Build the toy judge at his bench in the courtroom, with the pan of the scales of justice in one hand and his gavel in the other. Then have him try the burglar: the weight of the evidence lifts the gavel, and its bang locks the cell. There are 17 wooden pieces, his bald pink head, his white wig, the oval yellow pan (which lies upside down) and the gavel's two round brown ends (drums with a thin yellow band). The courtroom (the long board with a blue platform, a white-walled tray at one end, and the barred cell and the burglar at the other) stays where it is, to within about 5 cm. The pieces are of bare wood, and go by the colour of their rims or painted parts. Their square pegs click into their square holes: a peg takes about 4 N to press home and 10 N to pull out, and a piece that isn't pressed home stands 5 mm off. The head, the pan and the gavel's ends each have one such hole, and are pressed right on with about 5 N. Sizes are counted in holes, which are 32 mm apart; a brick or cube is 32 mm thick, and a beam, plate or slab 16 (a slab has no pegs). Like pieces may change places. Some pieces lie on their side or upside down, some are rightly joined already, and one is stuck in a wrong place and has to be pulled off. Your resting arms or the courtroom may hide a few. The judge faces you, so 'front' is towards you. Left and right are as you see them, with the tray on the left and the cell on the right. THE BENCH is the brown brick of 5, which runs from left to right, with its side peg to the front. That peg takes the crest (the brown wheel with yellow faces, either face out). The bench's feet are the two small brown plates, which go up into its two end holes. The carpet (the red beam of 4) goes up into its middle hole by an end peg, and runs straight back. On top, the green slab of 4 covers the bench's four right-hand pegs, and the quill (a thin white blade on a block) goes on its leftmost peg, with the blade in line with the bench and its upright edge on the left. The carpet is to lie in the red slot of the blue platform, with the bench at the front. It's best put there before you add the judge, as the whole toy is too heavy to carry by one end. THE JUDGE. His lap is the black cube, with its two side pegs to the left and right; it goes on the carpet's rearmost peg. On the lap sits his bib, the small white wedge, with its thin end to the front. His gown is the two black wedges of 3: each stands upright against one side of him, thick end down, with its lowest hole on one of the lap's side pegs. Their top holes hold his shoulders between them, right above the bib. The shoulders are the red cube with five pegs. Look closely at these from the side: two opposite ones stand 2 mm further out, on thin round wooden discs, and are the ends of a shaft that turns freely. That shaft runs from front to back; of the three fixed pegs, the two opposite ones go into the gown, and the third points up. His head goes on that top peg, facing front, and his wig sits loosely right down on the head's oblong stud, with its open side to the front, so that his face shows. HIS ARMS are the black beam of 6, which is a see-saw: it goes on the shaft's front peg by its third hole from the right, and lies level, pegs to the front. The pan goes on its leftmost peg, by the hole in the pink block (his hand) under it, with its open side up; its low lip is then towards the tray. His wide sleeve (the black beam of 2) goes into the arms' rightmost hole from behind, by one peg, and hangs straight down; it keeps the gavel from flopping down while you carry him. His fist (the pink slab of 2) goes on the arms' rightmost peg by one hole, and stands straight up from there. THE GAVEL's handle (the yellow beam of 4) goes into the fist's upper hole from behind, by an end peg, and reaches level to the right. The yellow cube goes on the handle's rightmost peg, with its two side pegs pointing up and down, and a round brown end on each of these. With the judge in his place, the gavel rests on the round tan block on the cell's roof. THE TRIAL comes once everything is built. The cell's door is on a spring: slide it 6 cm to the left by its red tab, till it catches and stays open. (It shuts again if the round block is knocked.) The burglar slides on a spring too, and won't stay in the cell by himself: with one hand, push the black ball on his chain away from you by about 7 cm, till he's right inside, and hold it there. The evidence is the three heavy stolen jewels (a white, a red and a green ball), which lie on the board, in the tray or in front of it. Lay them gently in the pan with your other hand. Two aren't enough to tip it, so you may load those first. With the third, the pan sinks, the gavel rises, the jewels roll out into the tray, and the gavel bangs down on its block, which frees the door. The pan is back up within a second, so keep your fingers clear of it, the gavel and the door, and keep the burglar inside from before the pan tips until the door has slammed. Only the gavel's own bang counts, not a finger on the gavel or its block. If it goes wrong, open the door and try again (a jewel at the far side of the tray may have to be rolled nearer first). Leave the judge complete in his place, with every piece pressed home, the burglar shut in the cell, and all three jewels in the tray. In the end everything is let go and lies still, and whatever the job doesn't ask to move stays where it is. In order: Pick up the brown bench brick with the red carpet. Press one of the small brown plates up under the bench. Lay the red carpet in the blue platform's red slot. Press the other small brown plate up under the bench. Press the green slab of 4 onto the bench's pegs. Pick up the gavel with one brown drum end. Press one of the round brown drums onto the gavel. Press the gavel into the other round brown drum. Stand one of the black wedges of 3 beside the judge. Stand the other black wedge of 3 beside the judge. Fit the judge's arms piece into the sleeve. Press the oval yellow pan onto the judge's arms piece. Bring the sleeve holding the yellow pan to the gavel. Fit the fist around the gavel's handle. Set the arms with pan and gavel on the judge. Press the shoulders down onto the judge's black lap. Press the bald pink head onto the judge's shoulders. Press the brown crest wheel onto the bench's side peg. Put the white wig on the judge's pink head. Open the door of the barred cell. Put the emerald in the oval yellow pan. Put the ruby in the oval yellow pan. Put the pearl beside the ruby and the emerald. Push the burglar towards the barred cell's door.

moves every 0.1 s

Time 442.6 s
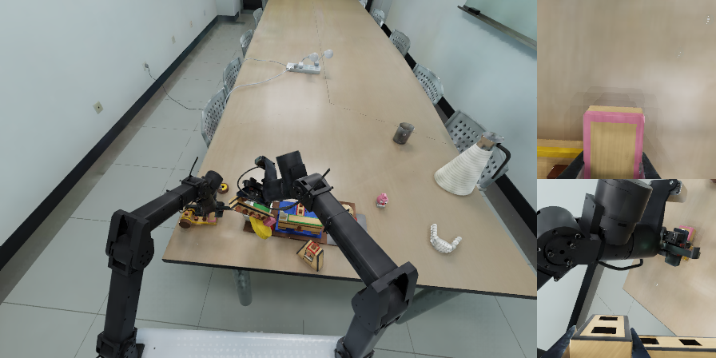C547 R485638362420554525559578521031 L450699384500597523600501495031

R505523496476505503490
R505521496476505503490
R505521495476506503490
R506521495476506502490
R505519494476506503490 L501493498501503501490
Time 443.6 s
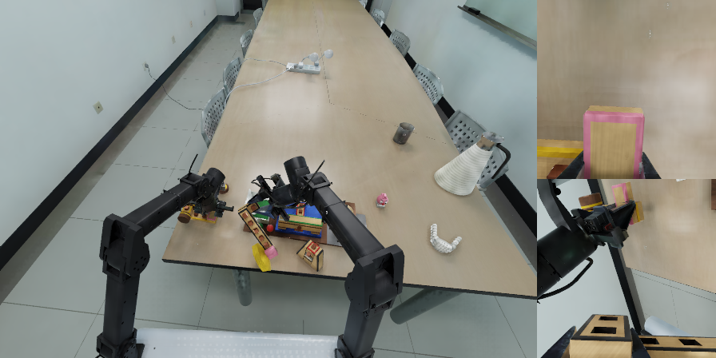C547 R491651362420559510552577462031 L452689381499596527598506482031

R502512493483503503490 L505458494507511502490
R503512492482504503490 L504452492508513503490
R503510492482504503490 L506451491509514503490
R503511492482504502490 L506452489509514503490
R503511492482503502490 L505454489508513503490
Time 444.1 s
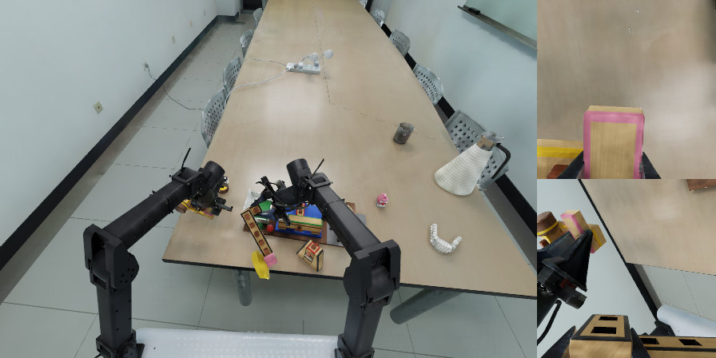C547 R493655362420559505547568444031 L454673376499594535592514464031

R502509492483503503490 L506455487508513504490
R502507492484503503490 L508456484509514504490
R501505492487502503490 L508462485508513503490
R501506492487502503490 L511464484509513503490
R500505492488502503490 L514464482510514504490
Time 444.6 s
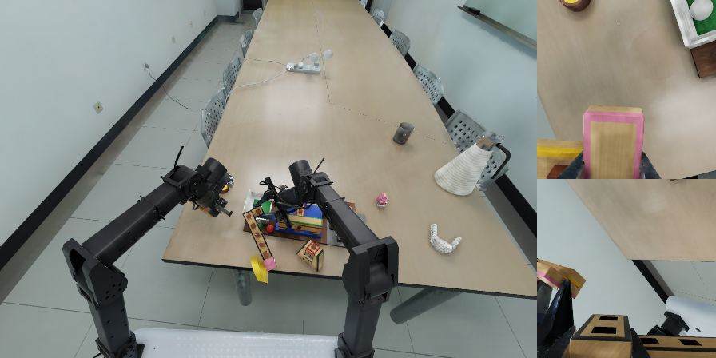C547 R495657362419558502542561433031 L458659369500590543582524448031

R500506492489501502490 L511469486509511503490
R499504492491500502490 L514473484509512503490
R498503492493499502490 L517474482510514504490
R498501492494499503490 L515476485509511503490
R498501492494499503490 L520478485509511502490
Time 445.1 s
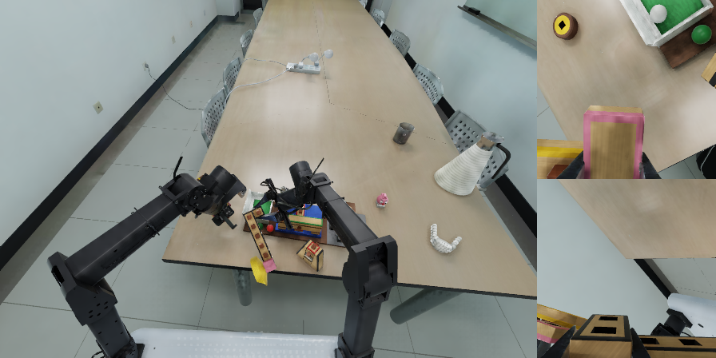C547 R495658361419559501541558430031 L466650360503586551567536435031

R498501493494499502490 L523480483510512503490
R498501493495499502490 L522480483509511502490
R498501493495499502490 L523480482510511500490
R498501493495499502490 L523481481511511500490
R498501493495499502490 L522481482510511500490
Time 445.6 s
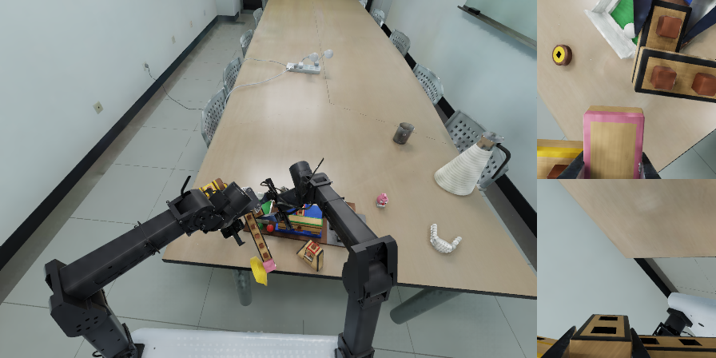C547 R495658361419558501541558430031 L477647350508581558551547428031

R498501493495499502490 L523483482510511500490
R498501493495499502490 L519485483510510500490
R499502494495499502490 L517485486509509499490
R499502496497499501490 L511491497507505497490
R500501498 L505497506505502497490
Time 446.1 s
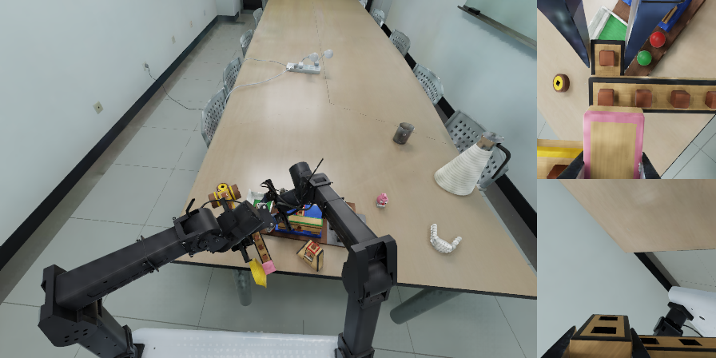C547 R495658360418557499540556428031 L485647343514576563539554425031

L501500510504500497490
L502497509504501496490
L502494506504501496490
L502491506503500496490
L502492506503500496490
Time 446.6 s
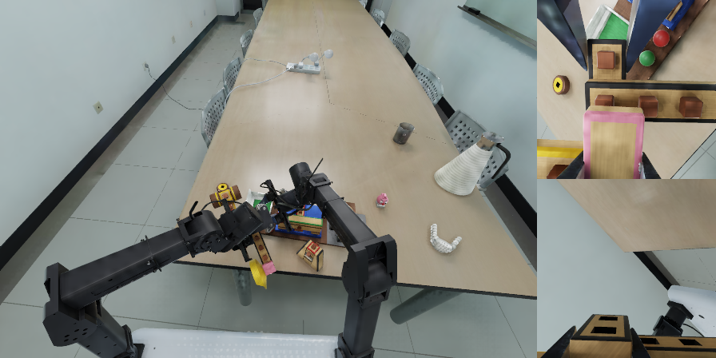C547 R495659360418557498541556428031 L485650345514576564538555426031

L501494507503500496490
L502496507503500496490
L502495506502500496490
L503492504502501495490
L503491502502501496490
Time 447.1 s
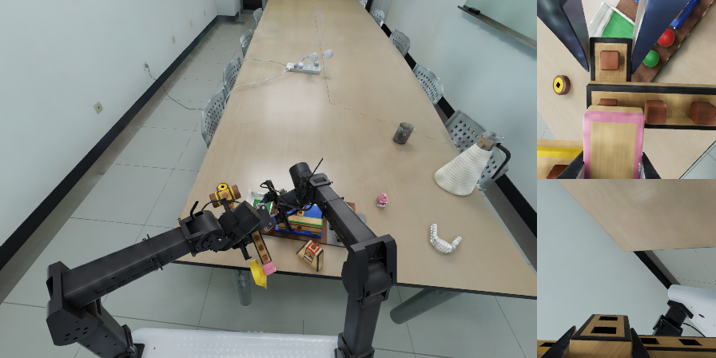C547 R495659359418557498540556427031 L484652347514575564539556427031

L503490501502501496490
L503489501502501496490
L503489501502501496490
L503489501502501496490
L503489501502500496490
L503489501502500495490
L503489501502500496490
L503489501502501496490
L502489501502501496490
L503489502502501496490
L503489501502500496490
L503489501502500495490
L503489501502501496490
L503489501502501496490
L503489501502501496490
L503489501502500495490
L503489501502500495490
L503489501502501496490
L503489501502501496490
L503489501502501496490
L503489501502500495490
L503489501502500495490
L503489501502501496490
L503485498502501496490
L503481495502500496490
L504478499504501492490
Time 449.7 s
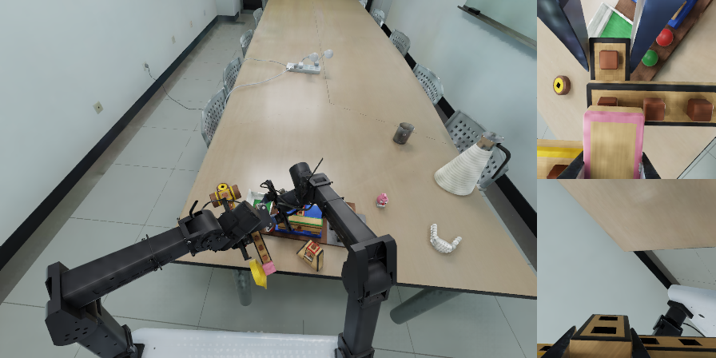C547 R495659359418557498541556427031 L484651346514575564538556426031

L504478504506502489490
L504483506505501491490
L504488507504501493490
L504491504503501495490
L504491502502501496490
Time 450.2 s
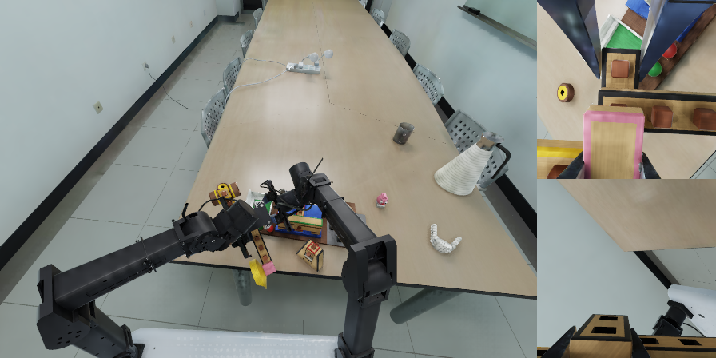C547 R495659359418557498541556427031 L485649348518572566541556428031

L504488501502501495490
L503488501502501496490
L503489501502501496490
L503489501502501496490
L503488501502501495490
L503488501502501495490
L503488501502500496490
L503488501502500496490
L503488501502500496490
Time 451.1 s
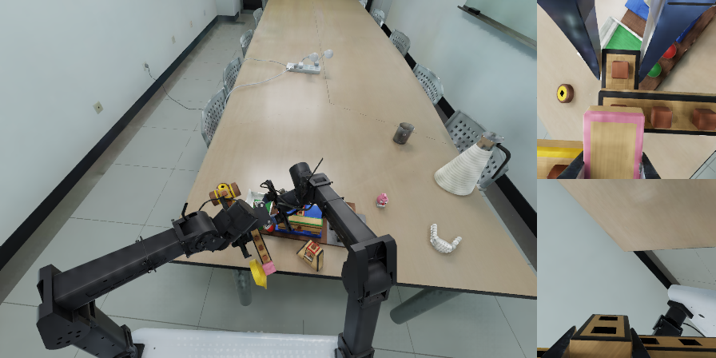C547 R495659359418557498541556427031 L485649348519573566540556428031

L502489502502501496490
L502489502503501496490
L503489501502501496490
L503489501502500496490
L503488501502500496490
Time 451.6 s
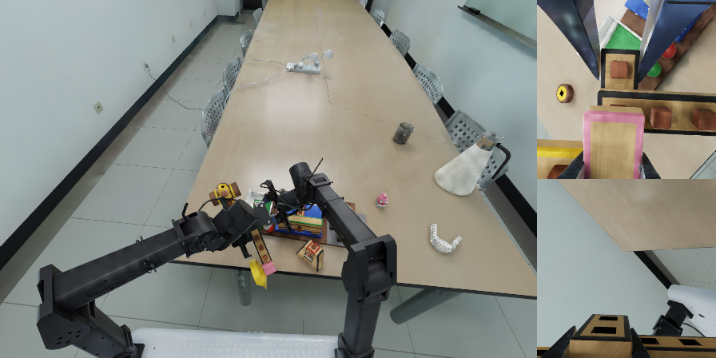C547 R495659359418557498541556427031 L485649348519573566540556427031

L503488501502501496490
L503489501502501496490
L503489501502500496490
L503489501502500496490
L503489501502500496490
L503489501502501496490
L502489502503501496490
L503489502503501496490
L503489501502500496490
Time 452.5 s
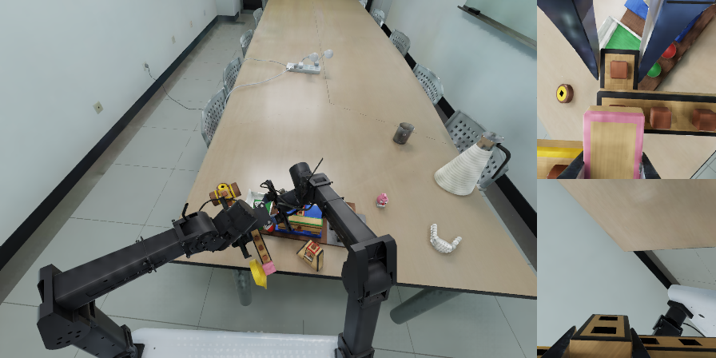C547 R495659359418557498541556427031 L485650348519572566540556427031

L503487501502500496490
L502488501502500496490
L502489501502501496490
L503489501502501496490
L503489501502501496490
L503491503502500496490
L503493504502500495490
L504493505502500495490
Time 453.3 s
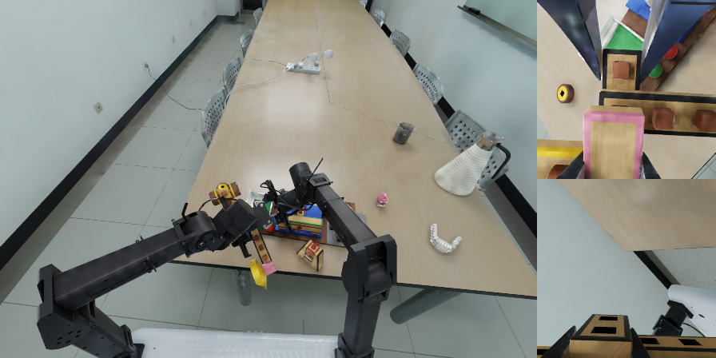C547 R495659359418557498541556427031 L485650348519572566541556428031

L504493504502501495490
L504492504502501496490
L504493503502501496490
L504493504502501496490
L504493504502501496490
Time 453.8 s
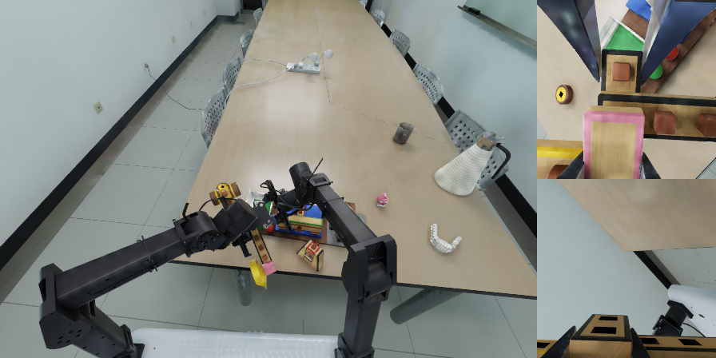C547 R495659359418557498541556427031 L485651349519572566541556428031

L503493504502500496490
L504493503502501496490
L505492503502501496490
L506491503502501496490
L504491504502501496490
